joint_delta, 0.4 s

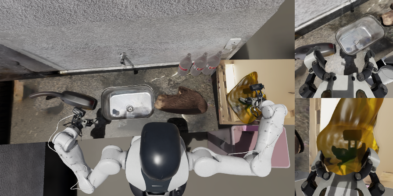R joints -140 -8 152 -76 -4 -30 61, 398 -632 124, 52 10 -85, 17 -98 -2, 120. L joints 124 -60 -162 -128 -3 -41 -78, 268 438 221, 73 -35 -59, -45 -90 -2, 120. Camera 154 -5 1357, 18 6 -98, 2 -100 -6

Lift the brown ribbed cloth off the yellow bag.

L506623533543475506543500
